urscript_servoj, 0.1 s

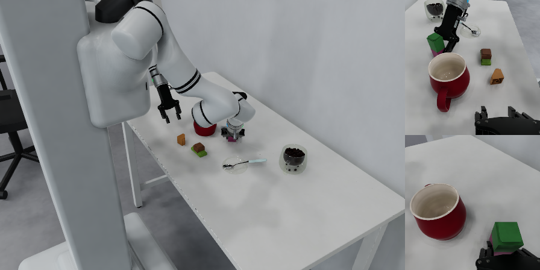R joints 33 113 -120 -52 68 33 -45, 415 -36 20, 37 52 -77, 81 -59 0, 31. L joints -22 -84 131 68 -105 -54 93, 262 162 56, 1 -58 -82, -100 -1 0, 45. Camera -294 -915 780, 45 70 -56, 84 -55 0
servoj([0.5784, 1.9710, -2.0954, -0.9139, 1.1834, 0.5833, -0.7826]) # right
rq_move(126) # right
servoj([-0.3773, -1.4658, 2.2875, 1.1904, -1.8378, -0.9490, 1.6243]) # left
rq_move(71) # left

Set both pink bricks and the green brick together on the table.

servoj([0.5691, 1.9717, -2.1081, -0.9353, 1.1436, 0.5698, -0.7377]) # right
rq_move(67) # right
rq_move(65) # left
